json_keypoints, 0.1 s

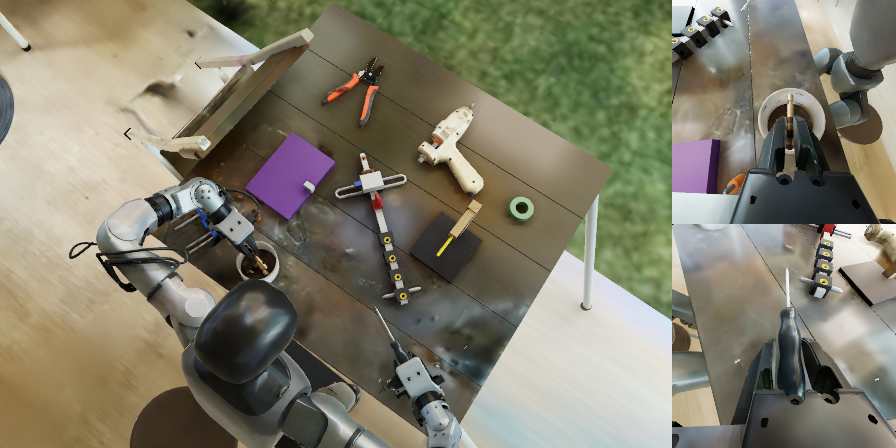R 192 -203 33, 38 69 -61, 91 -41 10, 27. L 172 173 66, -13 -75 -65, -99 14 4, 7. Camera 51 -151 1237, 23 19 -96, 61 -79 -1
{"right": {"points": [146.4, -286.3, 107.0, 171.1, -193.7, 31.1, 213.6, -213.1, 35.7]}, "left": {"points": [188.1, 263.6, 143.5, 158.5, 175.3, 66.5, 185.7, 171.5, 65.4]}}

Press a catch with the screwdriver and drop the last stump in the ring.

{"right": {"points": [135.6, -293.2, 96.6, 174.7, -205.3, 24.2, 192.2, -215.0, 24.7]}, "left": {"points": [188.1, 263.7, 143.5, 162.1, 174.9, 66.3, 181.9, 172.1, 65.5]}}
